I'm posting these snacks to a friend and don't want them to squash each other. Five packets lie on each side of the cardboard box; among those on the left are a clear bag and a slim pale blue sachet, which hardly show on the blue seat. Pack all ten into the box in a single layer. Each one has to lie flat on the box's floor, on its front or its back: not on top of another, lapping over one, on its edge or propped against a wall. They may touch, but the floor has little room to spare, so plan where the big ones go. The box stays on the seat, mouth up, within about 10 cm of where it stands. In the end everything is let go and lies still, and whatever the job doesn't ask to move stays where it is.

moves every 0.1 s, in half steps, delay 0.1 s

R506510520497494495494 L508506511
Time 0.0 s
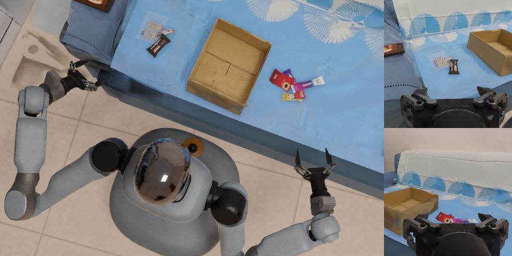C579 R609876310495526597600499505102e540893200 L407881385558559556571497430102e358850255

R512518539494488489494 L517512523
R518532568487474480488e608454481 L534522539e471470540
R521542586482464471488e646432486 L542530550e465458553
R520550589475458466488 L551544557
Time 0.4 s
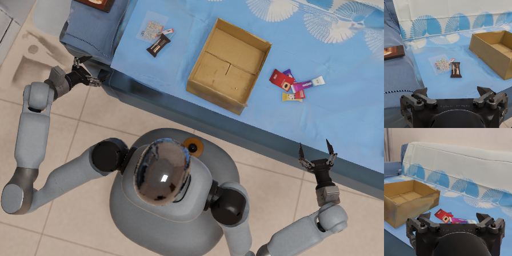C579 R612880322485534593597485521090e556887201 L412884393558558557572497430102e354848262

R522548584476458463488 L554548564
R522540579478456462488 L562546569e468476601
R521540573477458465488e643388548 L561544572e470464609
R521538570476458463488e636366555 L559552568491498505500
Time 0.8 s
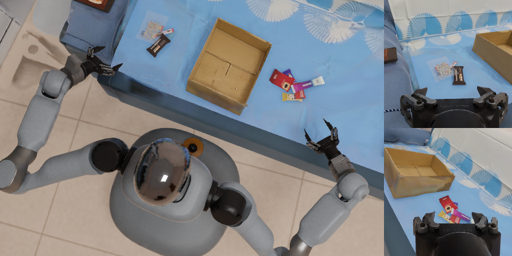C579 R616888336472552581582468548076e582871206 L422891406558558557572497430102e348844278

R521542566473458462488 L555552570486492508500
R522540563473458462488 L554542564475486513500
R525534550477462465488 L546540557467482520500e511444662
R523530526482476475488 L530516536481492515500e512454603
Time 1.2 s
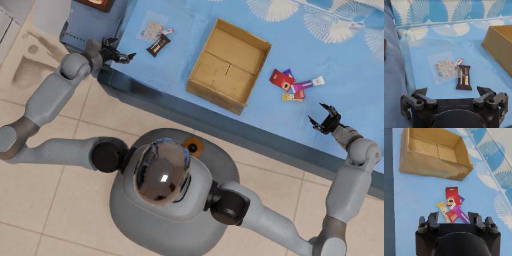C579 R618893353466570562551458575058e606833225 L434902421547572552579492439102e347836307

R527550524473472471490 L524518533481490515500
R522560541471464466494e508378672 L523532542474476516500
R512536535481474476500e503444612 L529516532486488512500
R501518511494492492500 L505504509492500506500
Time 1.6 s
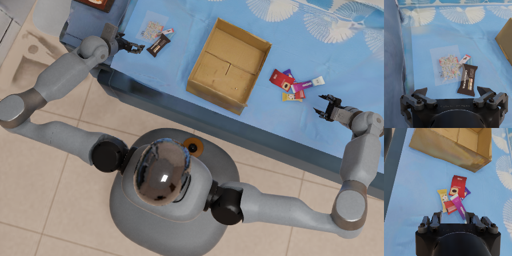C579 R622900360471585545526462589049e611800250 L440905427536581546585492448102e353825329

R513524525489484483500 L506514520479492511500
R519530558481466469500 L526524541465482519500e625300649
R522534584478456462500 L521518566469480528500e666290659
R526544583477458460500 L499524575473478530500e673354625
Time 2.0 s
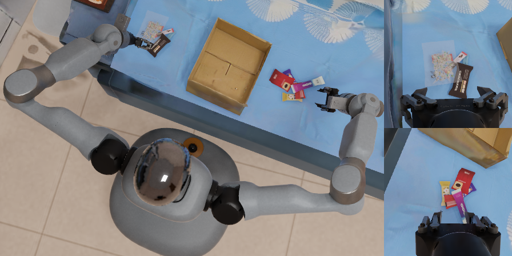C579 R625905368479593530502469595049e608797270 L447909431526591531590489457102e367808347

R529548584479460464500e464528650 L503522557484484520500
R527546590480462467500e461550639 L505522536490492510500
R522538572486476478500 L502512517496496505500
R513530554492486486500 L503502510e539470509
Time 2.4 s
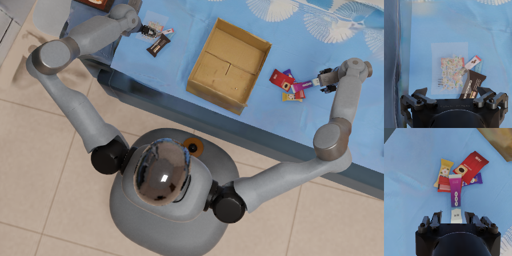C579 R630913384495599514472485595049e602800296 L448913439515596524593494464102e387793361

R513516525496494493500 Le529470503
R505506509 L495498503
hold
hold
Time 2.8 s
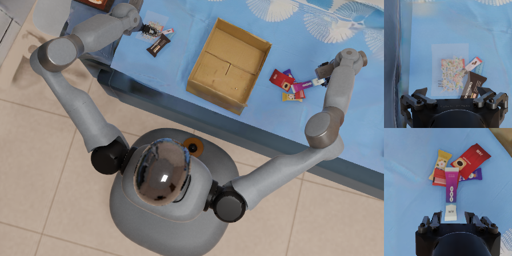C579 R632915387498599512470488594049e599804303 L448913439515596524593494465102e391791362

hold
L508514519
L515530537
L518548547
L519556549499500498500e569524545
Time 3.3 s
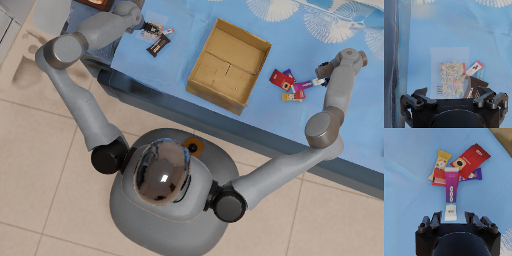C579 R632915387498599512470488594049e599804303 L451918445515596524593494465102e397793366

L513556536e564520536
L500552525
L497540511
L500528504
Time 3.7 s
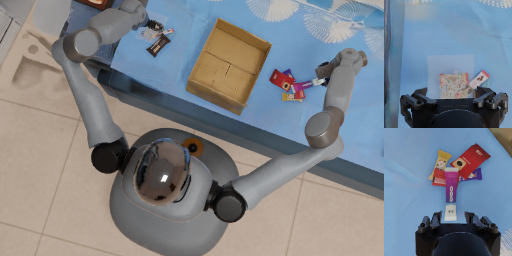C579 R632915387498599512470488594049e599804303 L453928450516596524593493465102e405797372

L504512503
L503504501e514498504
Le513494502
hold
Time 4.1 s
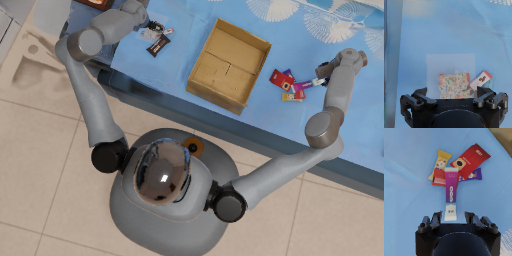C579 R632915387498599512470488594049e599804303 L453929450516596524593493465102e407798373

hold
hold
hold
L501500502500500500494
L501500502500500500494
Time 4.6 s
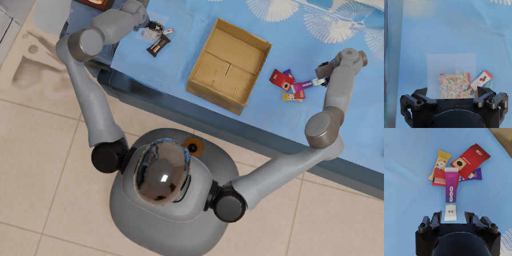C579 R632915387498599512470488594049e599804303 L453929451516596524593493465101e408798373

L500500500498500501488
L501502497498500501488
L501502497500500500488
L498504496500500500488
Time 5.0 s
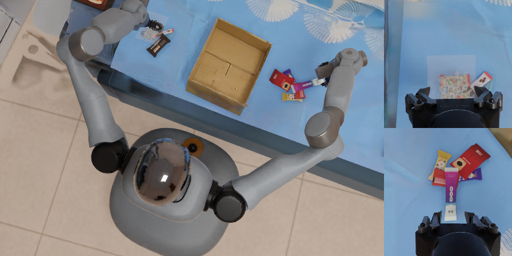C579 R632915387498599512470488594049e599804303 L453929451516596524593493465091e408798373

L498504496498500501494
L497504495498500501494
L498480496500500500494
L498458496500500500504
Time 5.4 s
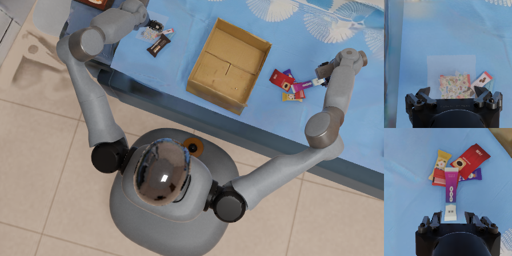C579 R632915387498599512470488594049e599804303 L453928451516596524593493465091e407796372

L512418493503512501500
L524396490504526503500
L561398479509544504500e523426467
L588414469512554505500e547428473
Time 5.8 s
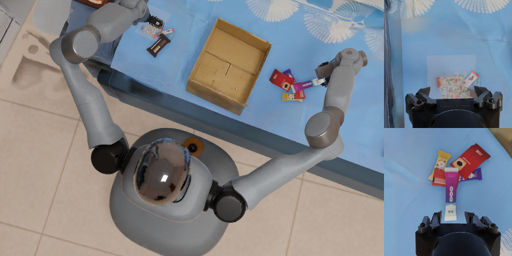C579 R632915387498599512470488594049e599804303 L459910449519595524586496449091e408787367

L602448457511560508500
L597472460511560508500
L602488457510560506500
L604490461510560506500e570474495
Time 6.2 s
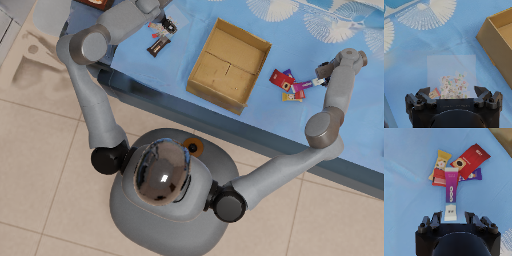C579 R632915387498599512470488594049e599804303 L479902442524594523556506418091e418778365

L599492461510562506500e574476495
L591494463511562508500
L591494463513560507500
L600494463512560505500
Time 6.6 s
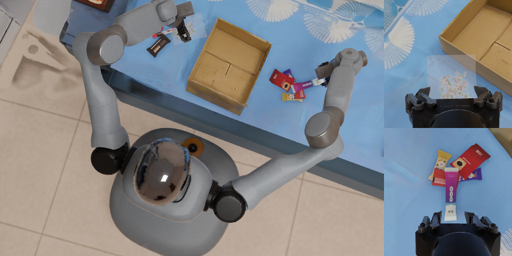C579 R632915387498599512470488594049e599804303 L498900434529594519515515402091e430776364

L609494458510560506500
L613492460512560505500e539520513
L616490459512554505500e532528517
L616490459508546502500
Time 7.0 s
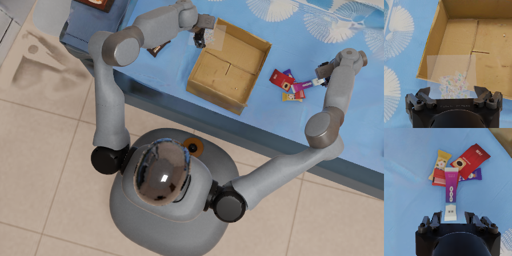C579 R632915387498599512470488594049e599804303 L519899426531594514473523406091e440777365

L591492467504532500500
L562496481503518501500e515524515
L526500493501506502500e495522516
L517498493
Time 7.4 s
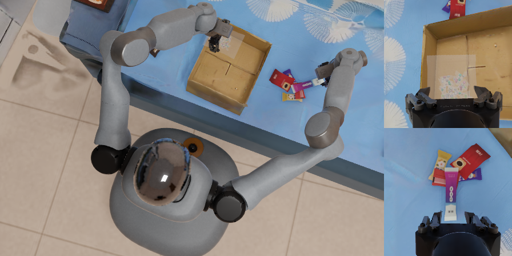C579 R632915387498599512470488594049e599804303 L533898421532594511458525413091e445780367

hold
hold
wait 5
R490516498 L502520508
R480530497496500497500 L506540515496500502500
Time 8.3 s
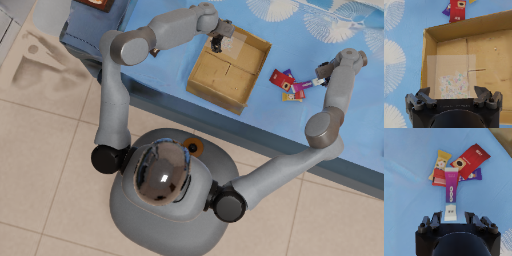C579 R631916388498599513470487594048e598804303 L533898422532594511459524412091e445784369

R470552491494500497500 L511576521493500504500e518576538
R466564491493500495500 L511600526491498505500e522600545
R474566489494500497500 L513610520491496500500
R482560492e504536507 L510606519
